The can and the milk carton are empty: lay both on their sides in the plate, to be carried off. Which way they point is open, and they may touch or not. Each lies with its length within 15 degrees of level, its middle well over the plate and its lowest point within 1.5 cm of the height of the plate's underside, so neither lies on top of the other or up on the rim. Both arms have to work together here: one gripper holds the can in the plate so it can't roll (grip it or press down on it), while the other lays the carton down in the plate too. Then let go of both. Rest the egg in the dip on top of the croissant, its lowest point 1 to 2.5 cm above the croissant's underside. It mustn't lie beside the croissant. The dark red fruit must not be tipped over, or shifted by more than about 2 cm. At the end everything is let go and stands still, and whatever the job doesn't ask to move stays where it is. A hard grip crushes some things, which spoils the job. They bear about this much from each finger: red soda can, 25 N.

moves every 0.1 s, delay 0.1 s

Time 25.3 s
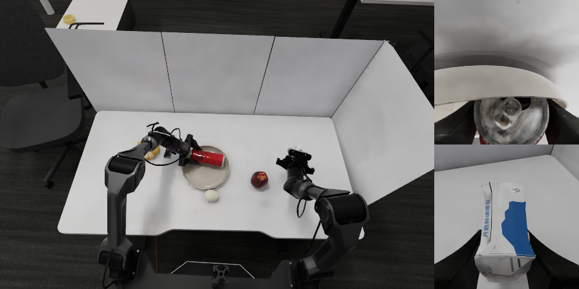C558 R591722370527550582595500469035 L490741378566575501521481596057

R496485499
R497494501
R497495502
R497495502
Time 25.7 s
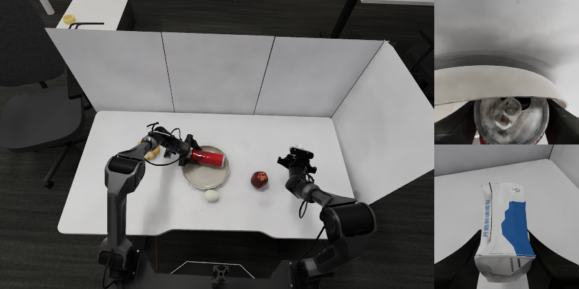C558 R591718369526551582595500469035 L490741378566575501521481596057

R498495502
R498495502
R499496502
R499498501
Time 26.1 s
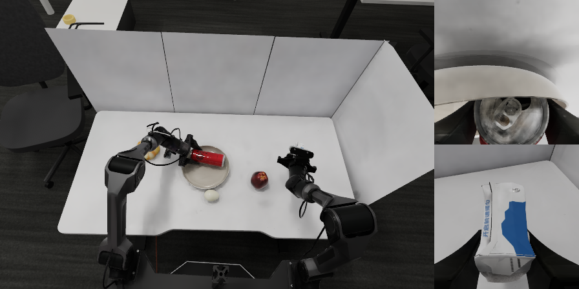C558 R590717369526550583595501470035 L490741378566575501521481596057

hold
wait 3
R494494498502500506500
R488489497503500511500
R481487496503500518500
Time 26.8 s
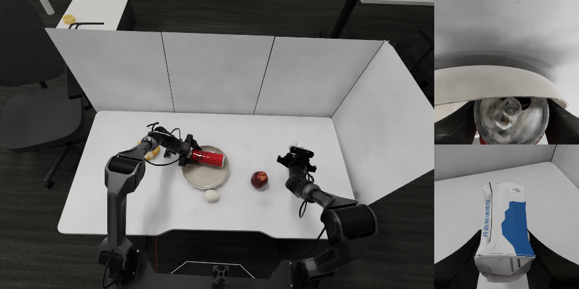C558 R589716369524550583595504470035 L490741378566575501521481596057

R475488496503500522500
R471490497501499524500
R469492498500499524500
R467493500499499524500
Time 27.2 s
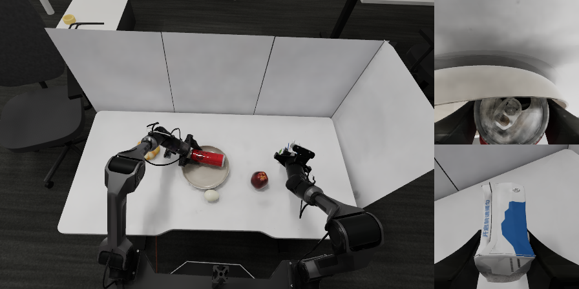C558 R581712369513551585591527470035 L490741378566575501521481596057

R466495501498499524500
R465496501496499524500
R464498501494499523500
R464499501493499522500
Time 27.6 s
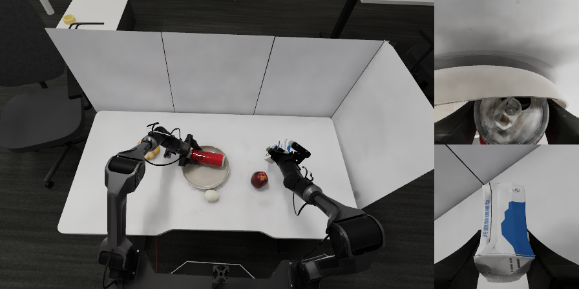C558 R570710369498554584580551469035 L490741378566575501521481596057

R463500500492500522500
R463504499490500522500
R463507499488500521500
R463510498486501521500
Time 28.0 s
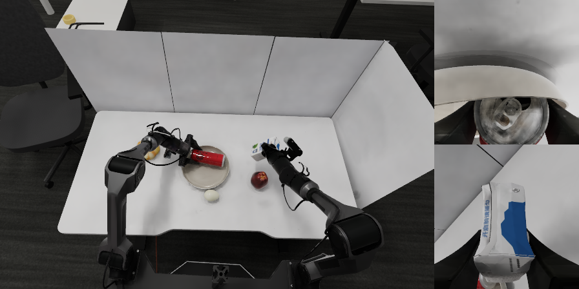C558 R557708370484557581565568465035 L490741378566575501521481596057

R463511497485501520500
R463512496484502519500
R463513495483502519500
R463514494482503518500
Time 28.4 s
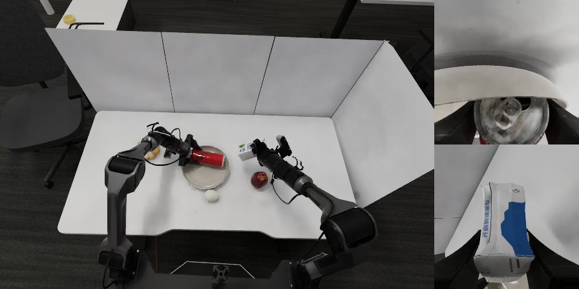C558 R545709370471562573548575455035 L490741378566575501521481596057

R463514493481503517500
R464515491479504515500
R465516490479504513500
R467518489478504512500
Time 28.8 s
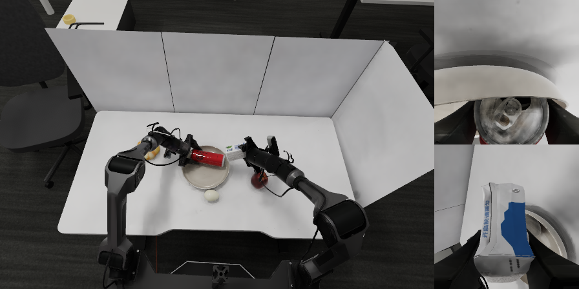C558 R532711369460568562530573439035 L490741378566575501521481596057

R467519488478504511500
R468519487477505510500
R468519486476506509500
R470520485476507507500
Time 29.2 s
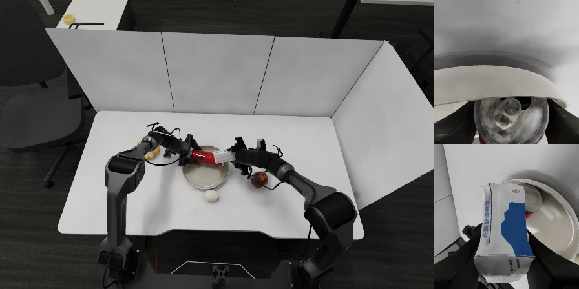C558 R520715366453574548517561423035 L490741378566575501521481596057

R471521484476507506500
R473523482476507504500
R474523481475508503500
R476524480475508501500
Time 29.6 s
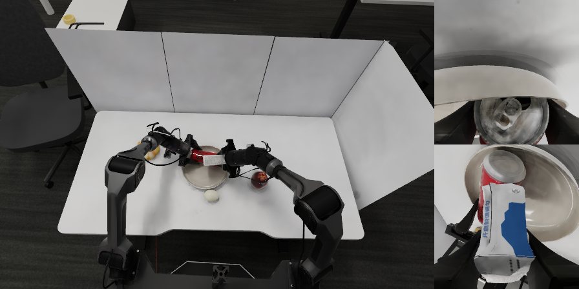C558 R510719361449579533506541409035 L490741378566575501521481596057

R477524480475509500500
R485529486482506499500
R492532492490503498500
R497530497495501498500
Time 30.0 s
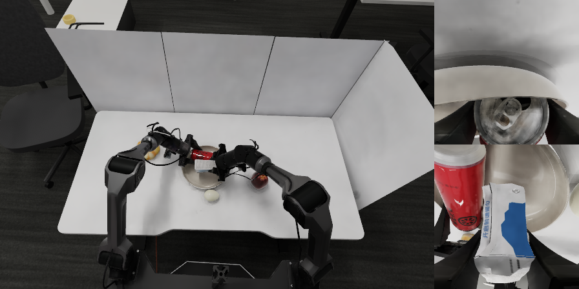C558 R503725357450584519498521402035 L490741378566575501521481596057

R498526499
R499522500
R500520500
R501520498
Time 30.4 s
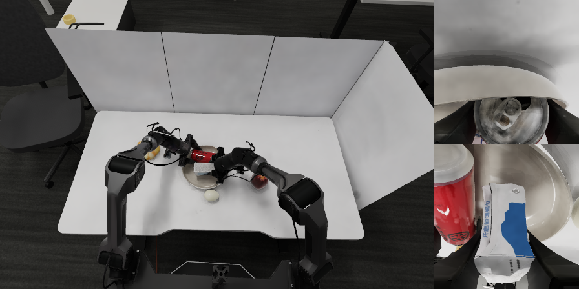C558 R501731357450585518497519402035 L490741378566575501521481596057

R501517498
R502516498
R502516498
R502518497
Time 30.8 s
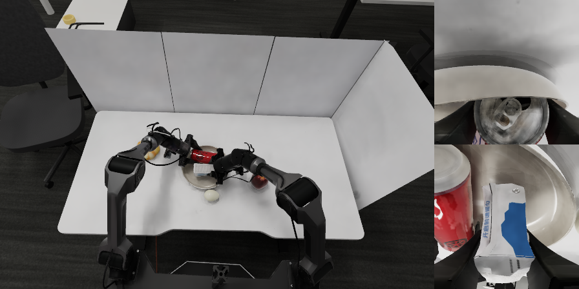C558 R501734357450585518497519402035 L490741378566575501521481596057

R502517497
R502515497
R502512497
R503510497
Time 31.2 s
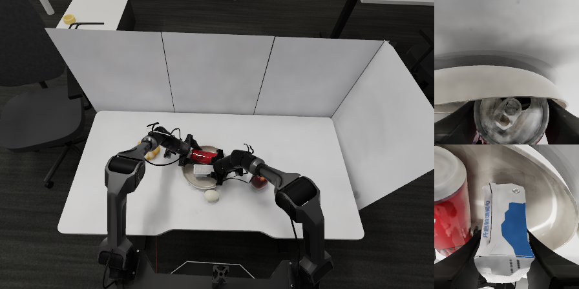C558 R501736357450585518497519402035 L490741378566575501521481596057

R503510497
R503510497
R502508498
R501505499
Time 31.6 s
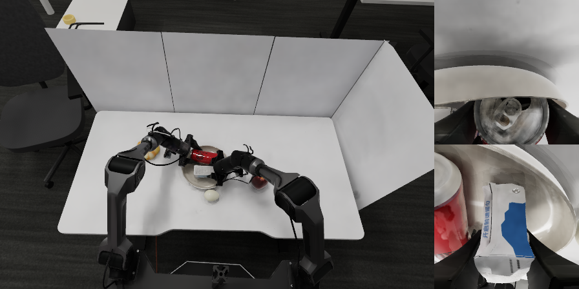C558 R501737357450585517497518402035 L490741378566575501521481596057

R501502500
hold
hold
R500500500500500500518
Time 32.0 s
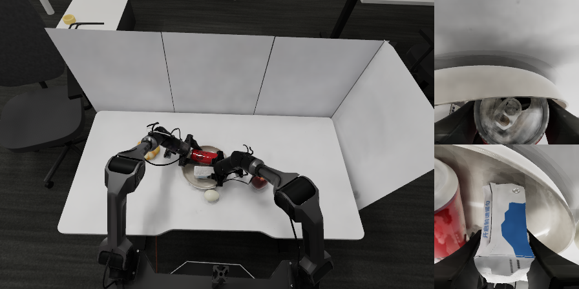C558 R501738357451585517497518402035 L490741378566575501521481596057

R500500500500500500518
R501500500500500500509
hold
hold
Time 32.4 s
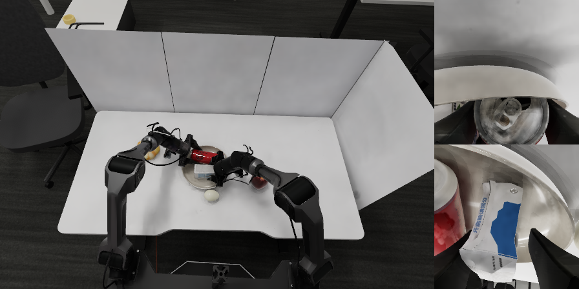C558 R502738356451585516497517402052 L490741378566575501521481596057

hold
L500500500499500500514
L500500500500500500512
L500498501500500500506
